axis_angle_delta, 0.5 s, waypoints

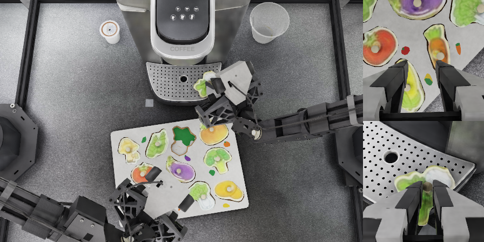R 146 -61 56, 70 43 -57, 52 -85 0, 9. L -123 55 84, 38 -21 -90, -62 -78 -9, 28. Camera -138 -1 792, 25 1 -97, 0 -100 -1

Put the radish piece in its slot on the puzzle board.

right position: -0.6 -3.8 1.6; rotation: -0.36 0.22 0.91 29.3; gripper: 0.0
left position: 5.6 10.1 9.7; rotation: -0.50 -0.21 -0.84 51.2; gripper: 2.8
